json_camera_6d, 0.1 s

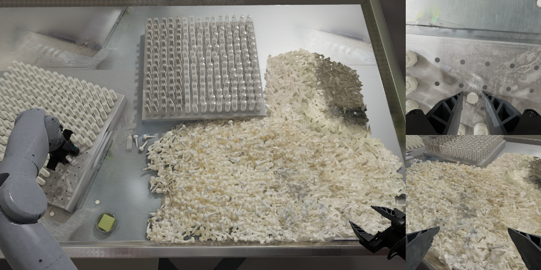R 452 228 940, -43 -38 82, 86 -44 25, 82. L -469 84 1167, 1 42 91, -25 88 -41, 23. Camera 1157, -1 -42 -91
{"right": {"position": [0.452, 0.228, 0.940], "rotation": [-0.270, -0.815, -0.513, 0.862, -0.442, 0.248], "gripper": 0.082}, "left": {"position": [-0.469, 0.084, 1.167], "rotation": [0.968, 0.224, -0.110, -0.250, 0.879, -0.406], "gripper": 0.023}}

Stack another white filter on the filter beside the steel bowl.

{"right": {"position": [0.452, 0.228, 0.940], "rotation": [-0.270, -0.815, -0.513, 0.862, -0.442, 0.248], "gripper": 0.082}, "left": {"position": [-0.469, 0.083, 1.167], "rotation": [0.968, 0.227, -0.110, -0.252, 0.879, -0.404], "gripper": 0.007}}
